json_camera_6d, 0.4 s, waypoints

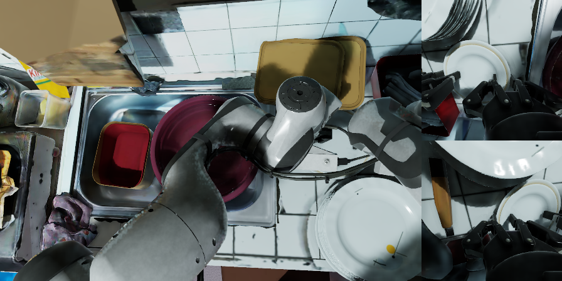R 408 16 767, -1 23 97, -99 -15 2, 43. L 250 1 793, 30 23 93, -95 -4 32, 40. Camera 916, -14 -24 -96
{"right": {"position": [0.408, 0.016, 0.767], "rotation": [-0.152, 0.962, -0.225, -0.988, -0.151, 0.024], "gripper": 0.043}, "left": {"position": [0.250, 0.001, 0.793], "rotation": [-0.109, 0.973, -0.205, -0.947, -0.039, 0.319], "gripper": 0.040}}

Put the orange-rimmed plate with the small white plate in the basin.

{"right": {"position": [0.369, 0.012, 0.732], "rotation": [-0.127, 0.966, -0.225, -0.991, -0.131, -0.002], "gripper": 0.038}, "left": {"position": [0.227, -0.006, 0.756], "rotation": [-0.120, 0.975, -0.185, -0.942, -0.053, 0.332], "gripper": 0.038}}
